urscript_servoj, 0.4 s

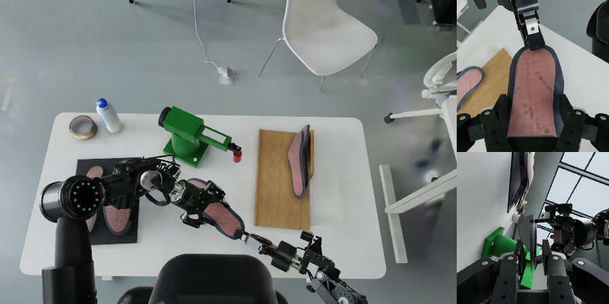R joints -13 -34 55 102 -89 18 29, 247 -81 164, 45 89 -13, -24 26 93, 25. L joints -101 12 44 -76 -59 -35 26, 304 -20 166, -19 -69 -69, -70 59 -40, 69. Camera 67 -31 1179, 40 -1 -92, 2 -100 2
servoj([-0.2213, -0.5904, 0.9573, 1.7772, -1.5565, 0.3126, 0.5066]) # right
rq_move(183) # right
servoj([-1.7659, 0.2057, 0.7597, -1.3216, -1.0315, -0.6136, 0.4545]) # left
rq_move(55) # left

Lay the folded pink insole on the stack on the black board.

servoj([-0.2661, -0.6221, 0.9855, 1.7909, -1.5857, 0.2535, 0.5014]) # right
rq_move(179) # right
servoj([-1.7616, 0.3371, 0.8070, -1.4133, -1.1199, -0.5375, 0.4211]) # left
rq_move(102) # left
